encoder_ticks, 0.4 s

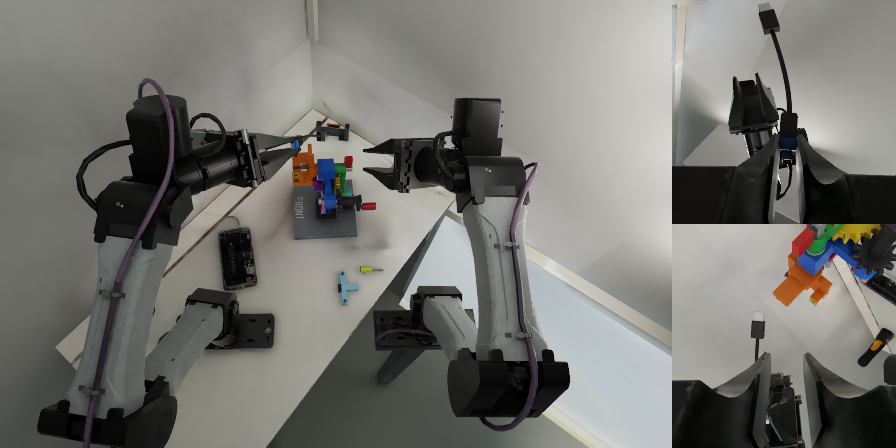R joints -2 51 60 -56 -35 91, 223 -86 283, 58 55 -60, -73 3 -68, 26. L joints -9 44 64 -48 33 -104, 195 50 359, 65 -65 -39, 59 11 80, 13. Camera -192 -8 837, 47 -2 -88, -2 -100 1
2030,2626,2736,1412,1655,3083,26,1941,2548,2777,1504,2419,867,13

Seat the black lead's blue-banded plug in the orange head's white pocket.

2026,2622,2734,1396,1652,3070,26,2003,2737,2983,1232,2330,918,0
